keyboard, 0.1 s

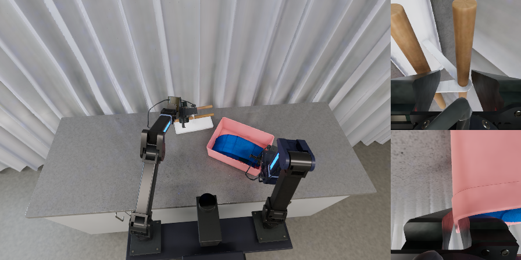R 355 1003 494, 26 68 69, -88 -13 46, 3. L -61 960 781, 41 68 61, -11 -63 77, 44. Camera 1085, -1 83 56, 100 2 0

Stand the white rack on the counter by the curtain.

R> x3 L> a4 r10 s7 x1
